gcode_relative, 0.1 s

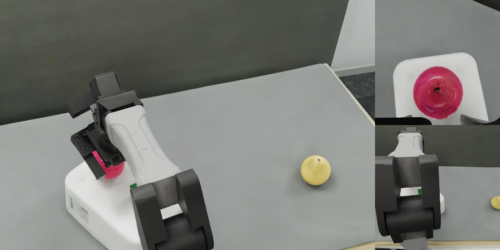R 361 -71 150, 46 3 -89, 7 -100 0, 74. Camera -241 175 961, 56 -40 -73, -59 -81 0

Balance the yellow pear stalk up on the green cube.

G91 G1 X-4.1 Y-3.5 Z17.3 A-0.1 B-0.2 C-0.4 S74.0
